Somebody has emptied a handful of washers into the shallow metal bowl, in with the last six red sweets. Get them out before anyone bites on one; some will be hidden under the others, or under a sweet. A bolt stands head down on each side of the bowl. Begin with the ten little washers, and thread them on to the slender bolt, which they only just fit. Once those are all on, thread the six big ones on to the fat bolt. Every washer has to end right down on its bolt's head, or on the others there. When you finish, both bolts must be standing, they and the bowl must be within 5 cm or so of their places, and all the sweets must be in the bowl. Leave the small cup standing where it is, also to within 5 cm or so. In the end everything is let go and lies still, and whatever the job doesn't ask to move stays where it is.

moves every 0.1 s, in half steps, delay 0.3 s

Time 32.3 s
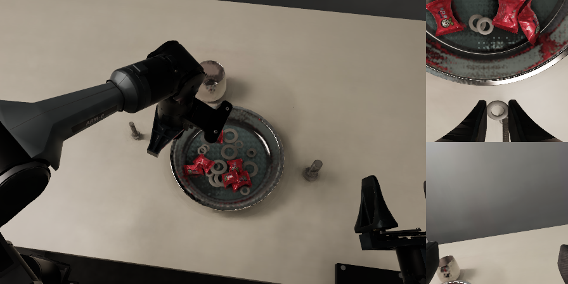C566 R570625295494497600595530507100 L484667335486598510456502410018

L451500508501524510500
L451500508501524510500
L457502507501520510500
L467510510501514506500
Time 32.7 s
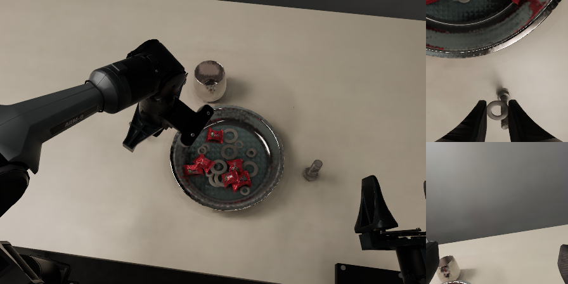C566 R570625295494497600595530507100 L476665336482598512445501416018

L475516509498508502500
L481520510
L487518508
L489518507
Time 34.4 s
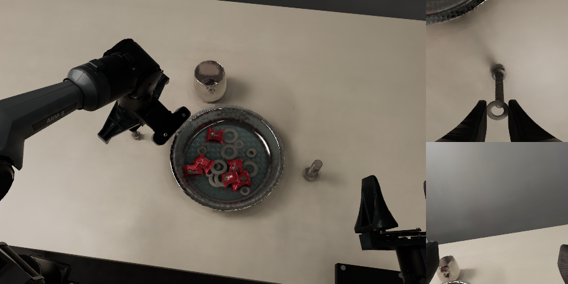C566 R570625295494497600595530507100 L466668340481597515437499422018

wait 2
L496504500
L492510503
L494510503
L494508503
L495508505
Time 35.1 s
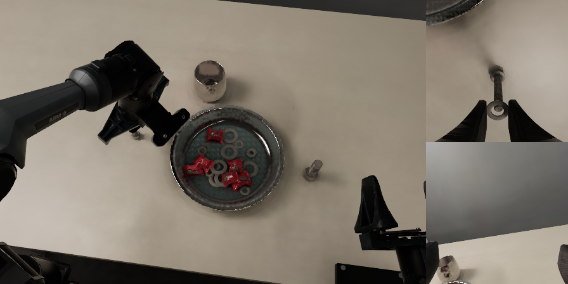C566 R570625295494497600595530507100 L466669340480597514437499422018

L493508505
L493508505
L493508505
L493508505
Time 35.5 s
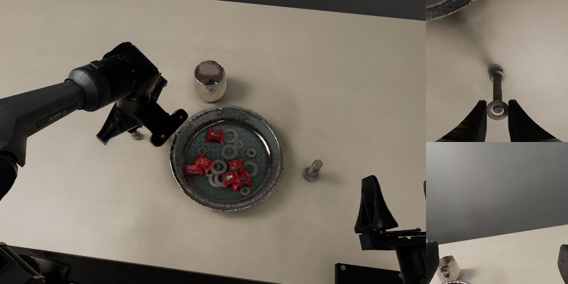C566 R570625295494497600595530507100 L465670340480597514437499422018

L495508505
L495508505
L496504502
hold
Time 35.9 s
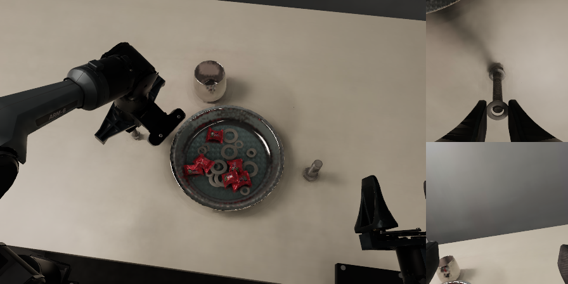C566 R570625295494497600595530507100 L464672341480597514437499422018

L500504498
L502506498
L502508498
L502510498
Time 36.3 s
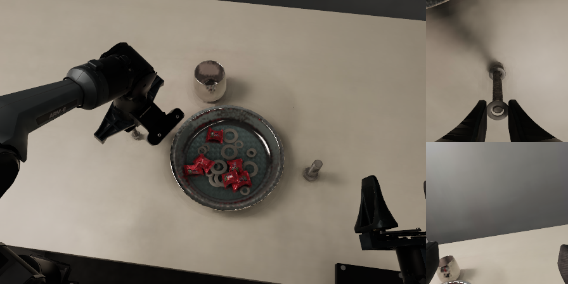C566 R570625295494497600595530507100 L463672342480597514437499422018

L502508498
L502506498
hold
hold
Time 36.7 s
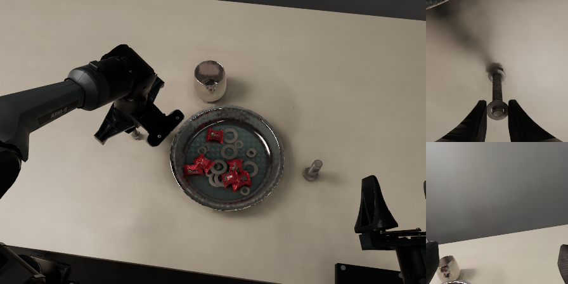C566 R570625295494497600595530507100 L463673342480597514437498423018

hold
L504510498
L504518498
L502528498
L502532498
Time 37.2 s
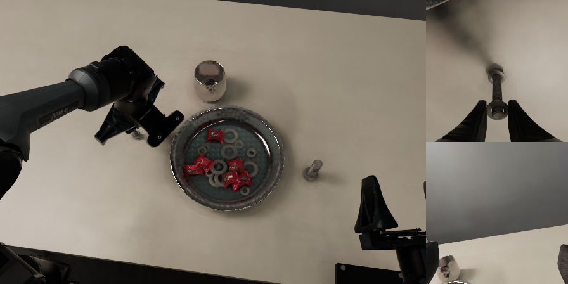C566 R570625295494497600595530507100 L463674342480597514436498423018

L504532500
L504530500
L504518500502500500514
L502508500502500500509
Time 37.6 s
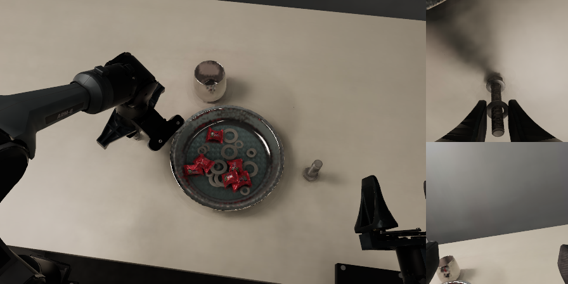C566 R570625295494497600595530507100 L463678341480597514437498422018

hold
L504500498
L504500498
L504500498
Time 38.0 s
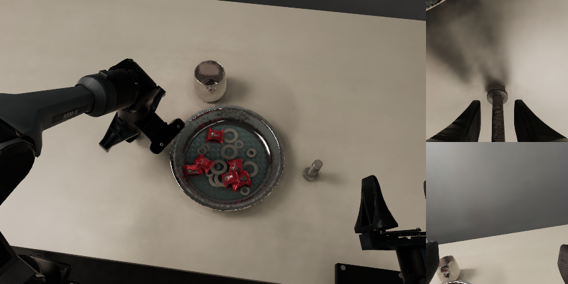C566 R570625295494497600595530507100 L463681342480597515437499422027

hold
L511476493
L520454485
L533438478500494498500
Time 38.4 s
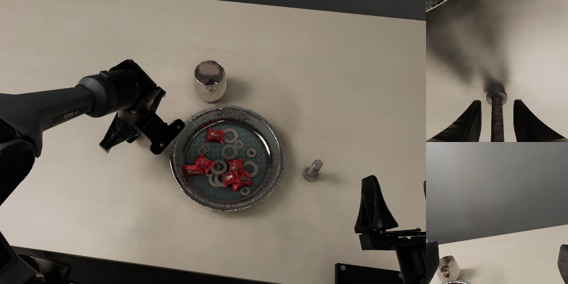C566 R570625295494497600595530507100 L463682341480597515437499422027

L543430474501488496500
L542448479503474492500
L536468483502462488500
L533484488504454485500
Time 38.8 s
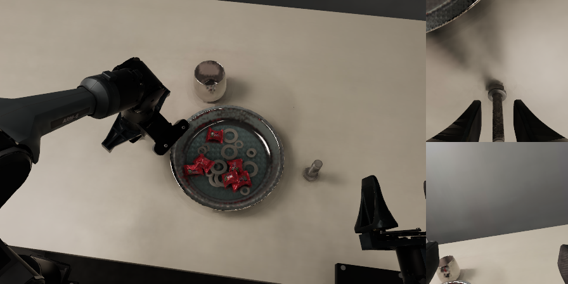C566 R570625295494497600595530507100 L466677339479597515437498423027

L531490492504452485500
L533494492502450486500
L531496492502450486500
L531500492500450486500
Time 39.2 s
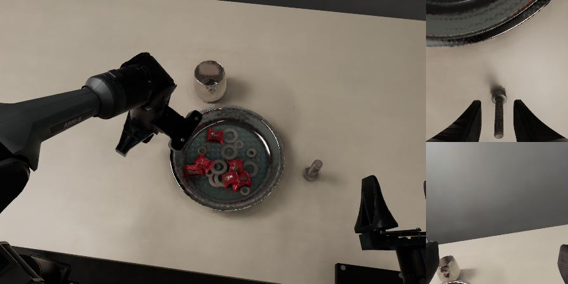C566 R570625295494497600595530507100 L472672337481597514452503412027

L531500492500450486500
L533500492500450486500
L533500492499450488500
L533500492499450488500
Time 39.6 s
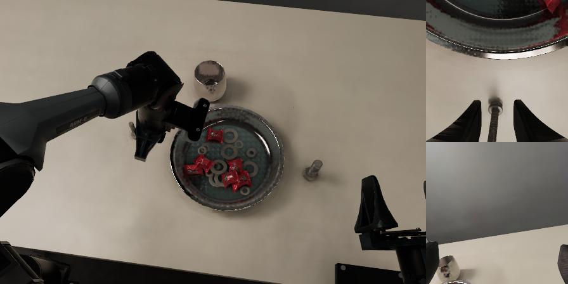C566 R570625295494497600595530507100 L476672337484598512477508403027

L533500492499450488500
L533500492499450488500
L533500492499452488500
L533500492499450488500
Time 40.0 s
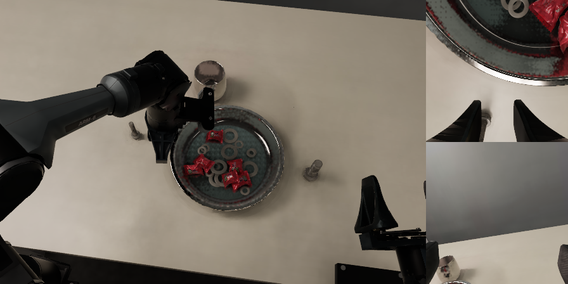C566 R570625295494497600595530507100 L481673336487599509507510401027

L533500492499450488500
L533498492497450488500
L533498492497450488500
L535498492497450488500
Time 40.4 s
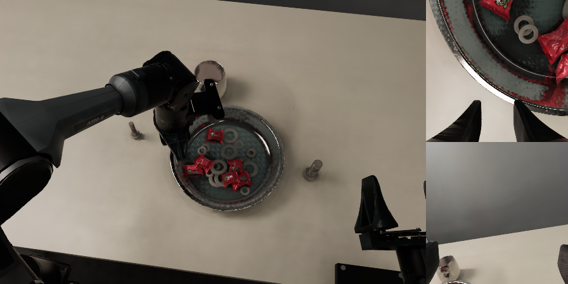C566 R570625295494497600595530507100 L485674335490599508530510405027

L535500492497450490500
L535500494495450491500
L533498494495450491500
L524496495495466493500
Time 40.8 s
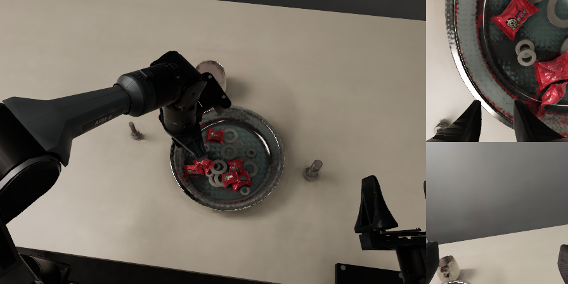C566 R570625295494497600595530507100 L489674334493600505554508417027

L523496493497470492500
L523498493497470492500
L524498495497468492500
L526498497497468492500
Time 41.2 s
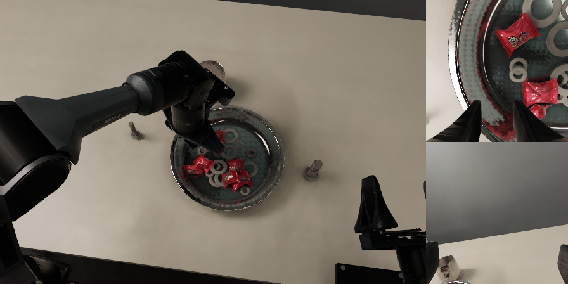C566 R570625295494497600595530507100 L493675334495600503573505431027

L526496497495468493500
L528496497495468493500
L522496497497476494500
L514496496498486496500
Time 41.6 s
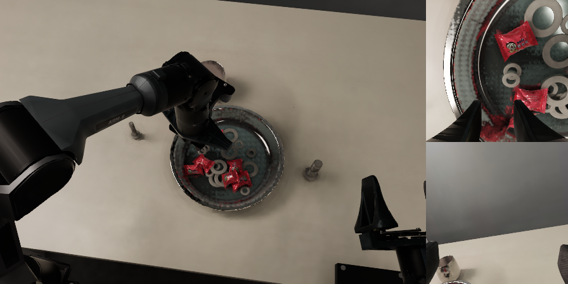C566 R570625295494497600595530507100 L495676333497600501583503444027

L510494497498494498500
L508494499
L508494499
L506494497
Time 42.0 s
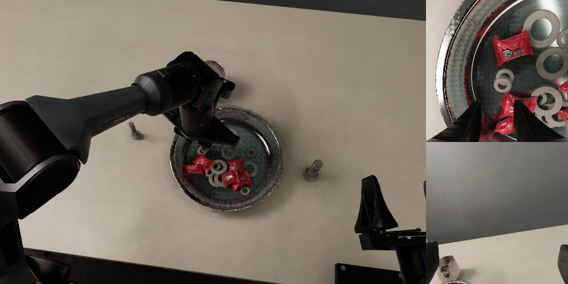C566 R570625295494497600595530507100 L498676333498600500589502454027

L506496497
L504496498
hold
hold
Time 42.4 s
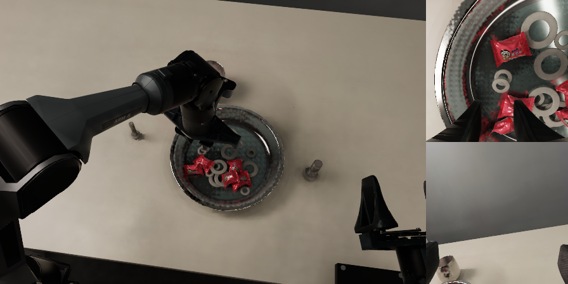C566 R570625295494497600595530507100 L498675333499600500589501454027

hold
hold
L500510500
L502520502
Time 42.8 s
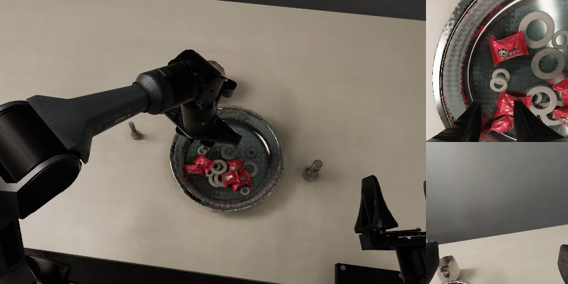C566 R570625295494497600595530507100 L498675333499600500589501455027

L502530500
L500538500
L500540500
L500540500
L500538500
L500538500
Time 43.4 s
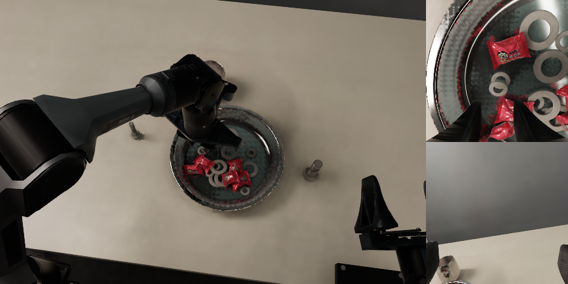C566 R570625295494497600595530507100 L499679333499600499589501454027

L500532500
L500526500
L500520498
L498516498
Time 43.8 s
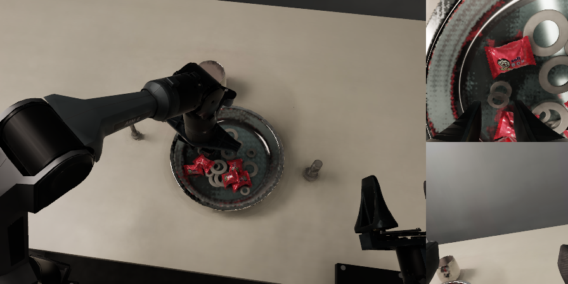C566 R570625295494497600595530507100 L499684333499600499589501455027

L498514498
L498512500
L498510500
L498510498
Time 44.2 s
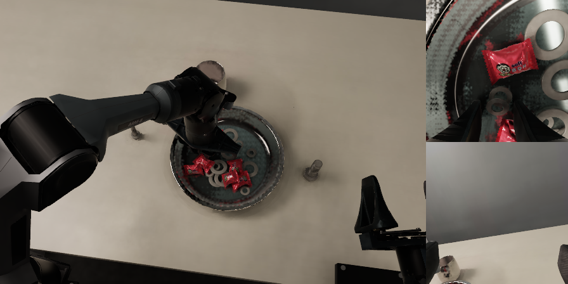C566 R570625295494497600595530507100 L499686333499600499589501454027

L498508498
L498508500
L498508500
L498508500
L498508500
L498508498500500500494
L498508500500500500494
L498508498
L498508498
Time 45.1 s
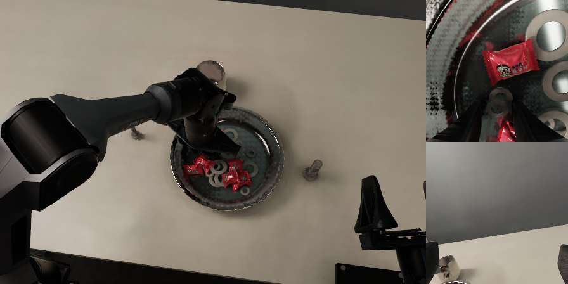C566 R570625295494497600595530507100 L499686333499600499589501455026

L498508498
L498506498
L498508498500500500491
L498508498500500500491
L498508498500500500494
L498506498498500500494
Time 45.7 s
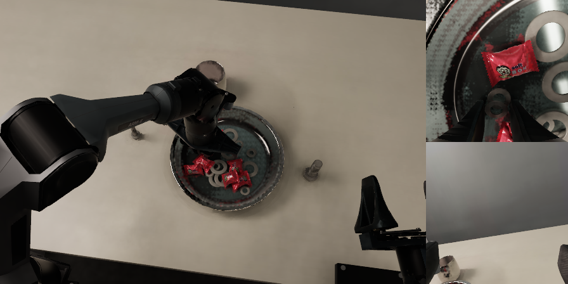C566 R570625295494497600595530507100 L499686333500600500589500455019

L498506498498500500494
L498508498498500500504
L498508498
L498500496
L498492498
L496474497
L496454497
L498458498
L500462502
L503472506
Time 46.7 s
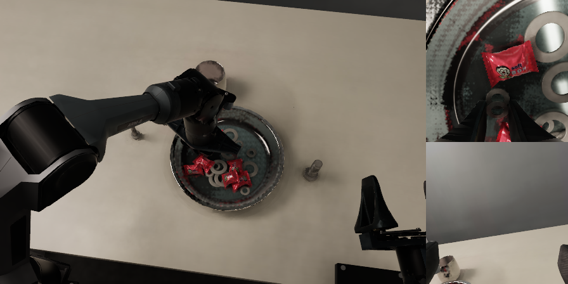C566 R570625295494497600595530507100 L499686333500600500589500455018

L503476506
L503476506
L503476506
L500480504
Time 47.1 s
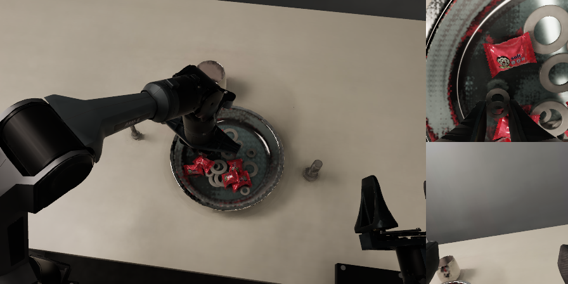C566 R570625295494497600595530507100 L498684332499600499589500455018

L500488502
L500496500
hold
hold
